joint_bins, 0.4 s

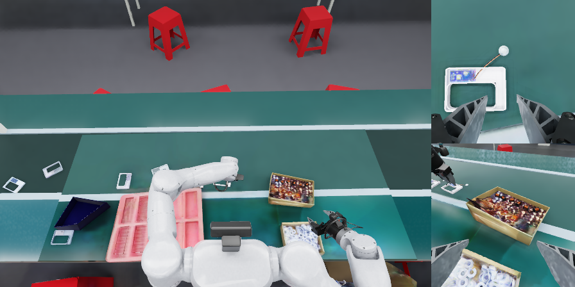R joints 5 50 -33 -120 51 8 34, 244 -396 171, 74 31 -60, 37 -93 -3, 82. L joints 12 -79 18 -71 -143 25 54, 482 -25 42, 26 -5 -96, -16 -99 0, 36. Camera -143 29 1316, 56 1 -83, 0 -100 -2

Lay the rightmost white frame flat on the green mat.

128 128 128 128 128 128 128 253 130 126 128 133 128 129 128 110
